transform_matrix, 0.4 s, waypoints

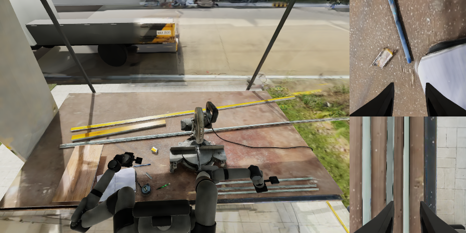R 195 -620 112, -1 -48 -88, -100 2 0, 25. L 420 264 116, 17 -13 -98, -96 20 -20, 32. Camera -119 -39 1187, 68 -3 -73, -6 -100 -1
right matrix: -0.015 -1.000 -0.014 0.195 -0.879 0.020 -0.477 -0.620 0.477 0.005 -0.879 0.112; gripper: 0.025
left matrix: -0.222 -0.959 0.175 0.420 -0.971 0.201 -0.128 0.264 0.088 -0.198 -0.976 0.116; gripper: 0.032

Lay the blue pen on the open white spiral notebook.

right matrix: -0.016 -1.000 -0.015 0.194 -0.878 0.022 -0.477 -0.619 0.478 0.006 -0.879 0.111; gripper: 0.026
left matrix: 0.082 -0.997 0.013 0.446 -0.976 -0.083 -0.203 0.219 0.203 0.004 -0.979 0.045; gripper: 0.033
